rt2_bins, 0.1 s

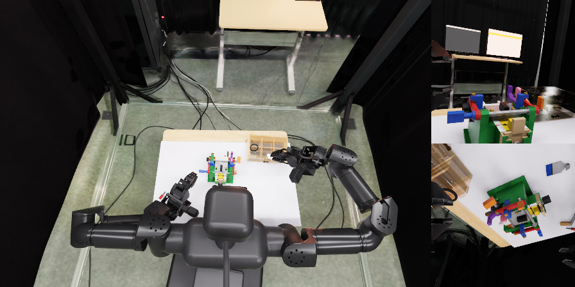R 403 -241 277, 31 71 -64, 34 55 77, 13. L 314 148 203, 85 -52 -11, -15 -3 -99, 28. Camera -88 36 1337, 46 1 -89, 3 -100 1

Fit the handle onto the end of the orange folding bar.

0 128 128 128 128 128 128 224 130 123 119 128 139 126 186
